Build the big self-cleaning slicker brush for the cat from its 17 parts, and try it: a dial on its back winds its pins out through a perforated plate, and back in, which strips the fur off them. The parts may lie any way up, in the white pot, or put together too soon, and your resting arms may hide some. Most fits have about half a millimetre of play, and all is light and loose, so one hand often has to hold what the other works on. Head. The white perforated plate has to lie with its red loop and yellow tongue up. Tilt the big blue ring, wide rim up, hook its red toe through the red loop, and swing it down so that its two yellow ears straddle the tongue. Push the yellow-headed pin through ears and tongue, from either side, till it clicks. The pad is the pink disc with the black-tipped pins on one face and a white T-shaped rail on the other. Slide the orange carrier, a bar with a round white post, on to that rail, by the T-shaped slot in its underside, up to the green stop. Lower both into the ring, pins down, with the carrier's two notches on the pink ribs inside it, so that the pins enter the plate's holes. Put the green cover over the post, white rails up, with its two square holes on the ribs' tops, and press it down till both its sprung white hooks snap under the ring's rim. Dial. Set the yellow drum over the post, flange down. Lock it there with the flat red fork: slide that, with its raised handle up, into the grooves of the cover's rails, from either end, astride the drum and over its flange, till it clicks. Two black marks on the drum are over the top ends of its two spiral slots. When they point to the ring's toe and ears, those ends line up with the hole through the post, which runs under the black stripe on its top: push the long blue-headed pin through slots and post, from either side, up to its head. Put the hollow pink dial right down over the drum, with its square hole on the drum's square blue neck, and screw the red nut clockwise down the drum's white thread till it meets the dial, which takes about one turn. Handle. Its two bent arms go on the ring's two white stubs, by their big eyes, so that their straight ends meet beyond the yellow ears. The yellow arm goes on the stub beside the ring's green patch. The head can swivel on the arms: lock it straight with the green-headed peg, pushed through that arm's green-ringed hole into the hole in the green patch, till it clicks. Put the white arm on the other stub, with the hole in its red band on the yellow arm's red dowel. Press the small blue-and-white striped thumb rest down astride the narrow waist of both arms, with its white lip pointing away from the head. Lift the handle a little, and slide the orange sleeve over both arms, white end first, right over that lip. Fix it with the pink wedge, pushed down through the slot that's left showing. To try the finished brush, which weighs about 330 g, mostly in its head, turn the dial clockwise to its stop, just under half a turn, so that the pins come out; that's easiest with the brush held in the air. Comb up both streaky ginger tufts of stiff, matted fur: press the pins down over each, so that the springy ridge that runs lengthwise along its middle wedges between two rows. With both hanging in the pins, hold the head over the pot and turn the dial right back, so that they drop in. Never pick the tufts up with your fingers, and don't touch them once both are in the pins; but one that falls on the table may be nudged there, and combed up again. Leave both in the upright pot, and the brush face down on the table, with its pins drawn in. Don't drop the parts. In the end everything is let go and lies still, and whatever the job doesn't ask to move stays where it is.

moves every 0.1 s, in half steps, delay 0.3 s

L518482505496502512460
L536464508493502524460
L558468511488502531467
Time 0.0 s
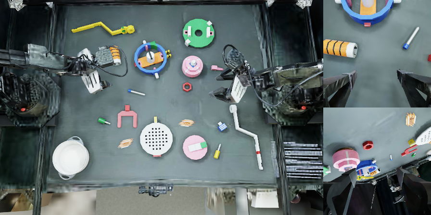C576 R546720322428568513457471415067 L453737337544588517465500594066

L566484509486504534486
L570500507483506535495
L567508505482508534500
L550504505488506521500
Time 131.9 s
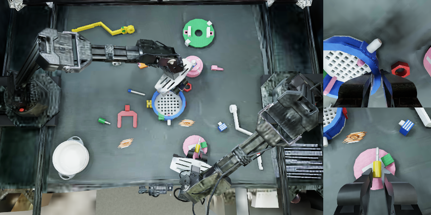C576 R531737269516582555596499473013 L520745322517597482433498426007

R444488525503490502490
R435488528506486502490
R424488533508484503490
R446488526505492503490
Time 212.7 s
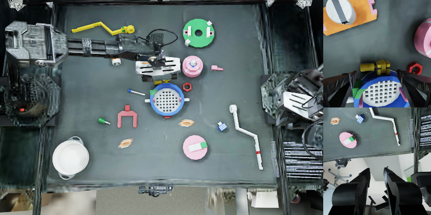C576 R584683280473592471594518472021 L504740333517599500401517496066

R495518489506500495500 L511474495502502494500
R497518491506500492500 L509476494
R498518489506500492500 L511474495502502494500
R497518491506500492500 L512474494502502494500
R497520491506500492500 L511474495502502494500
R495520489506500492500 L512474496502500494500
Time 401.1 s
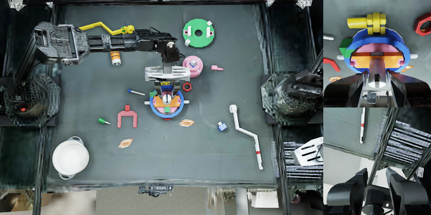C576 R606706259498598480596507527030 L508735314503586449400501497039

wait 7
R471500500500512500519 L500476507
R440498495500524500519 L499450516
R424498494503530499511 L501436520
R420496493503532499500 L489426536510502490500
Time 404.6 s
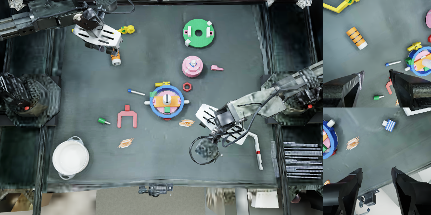C576 R540713285492599493580503440048 L458706346524597502411521540040

R451506571502524501500 L442506523522512500500
R461500556502518501500 L459506518516508501500
R466502557502518501500 L478506511509504501500
R467504562500518500500 L491508506
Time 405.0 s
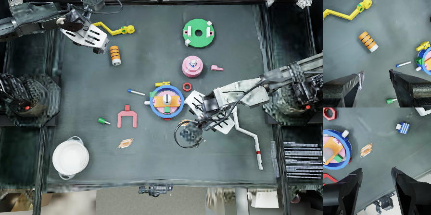C576 R533715294492600495572502431048 L450706349526596510414518547040

R464506577500524500500 L497508505
R471502563499518502500 L497506508
R474502562501518503500 L498508506
R474504565501518503500 L498506506
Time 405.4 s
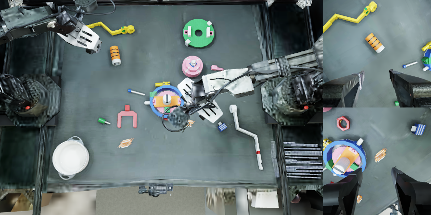C576 R528717305493600496564501423048 L447706350527595513414517549040

R471506580502522501500 L498506506
R479502566502518501500 L500504507
R483502566500516500500 L498506506
R486504570499518502500 L499506504
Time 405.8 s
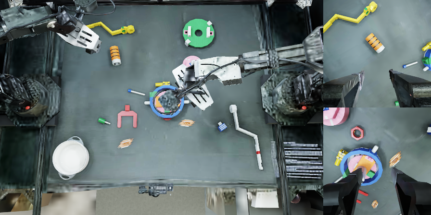C576 R524720315494600497555501416048 L447706350527595513414517549040

R484506583499522502500 L499506504
R488502567501518503500 L499508504
R491500566502516501500 L499506504
R493504570502516501500 L498506506
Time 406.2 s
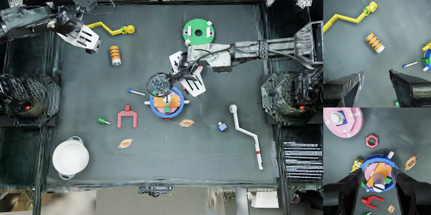C576 R521723327495600497545500411048 L447706350527595513414517549040

R492506585502520501500 L498506506
R497502571501516503500 L501506506
R499502568501516503500 L498508506
R502506572502516501500 L498506506
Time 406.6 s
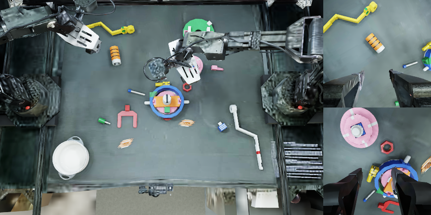C576 R520725338496600498536499407048 L447706350527595513414517549040

R502506584502520501500 L498506506
R504500568501516503500 L498506506
R508500569501516503500 L498506506
R509502572501516503500 L498508506
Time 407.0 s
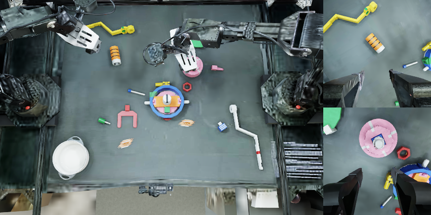C576 R521728350497600498526499403048 L447706350527595513414517549040

R512506581502520501500 L499508504
R511500568502516501500 L501506506
R517502567502516501500 L499506504
R518502569501516503500 L499506504
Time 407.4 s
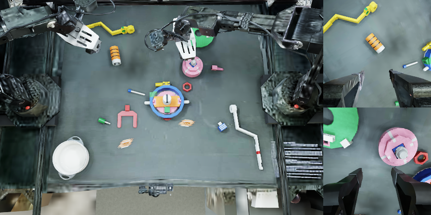C576 R523731361497600498516498401048 L447706350527595513414517549040

R519504571502516501500 L499506504
R518502569503516502500 L499506504
R514500553503512502500 L499506504
R512500542502510504500 L499506504
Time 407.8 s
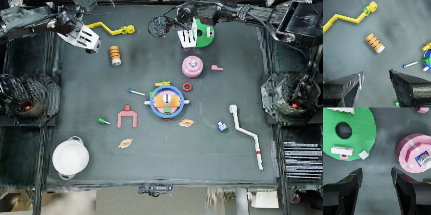C576 R526734372498600497507497400048 L447706350527595513414517549040

R510500538501508503500 L499506504
R509496533502506504500 L501504503
R507494529503506502500 L501504503
R503492524 L499506504
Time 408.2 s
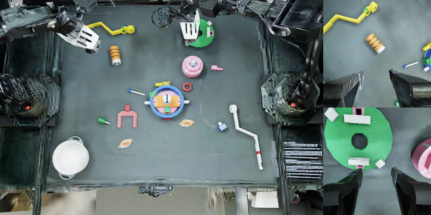C576 R529737379498600497500497400048 L447706350526595514415517549040

R502492521 L499506504
R504490522502504504500 L501504503
R504490522502506504500 L501504503
R503488524502504504500 L501504503
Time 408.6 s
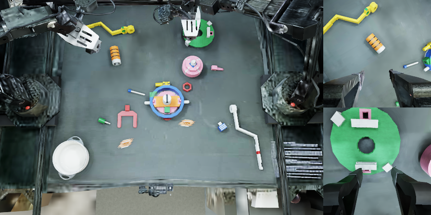C576 R529738382499600497499497400048 L447706350526595514415516549040

R502488518 L501504503
R501486513 L501504503
R499484512 L501504503
R498484511 L501504503
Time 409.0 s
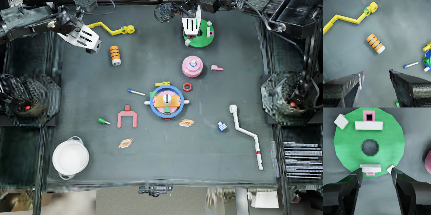C576 R530739384498600497497497400048 L447706350526595514415516549040

R499484509
R499484509
R500484510
R499484509
R499484509
R498484511
R499484509
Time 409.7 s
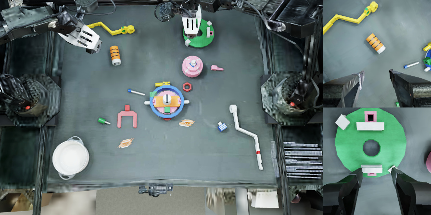C576 R530739384498600497497497400048 L447707350526596514414516549040

R500484510
R499484509
R499484509
R499484509
R499484509
R499484512
R499484509
R500484510
R499484509
R500484510
R499484509
R499484509
R499482509
R499484509
R500484510
R499490512503502502500
R499496512
R496500512505504503500
R498504511
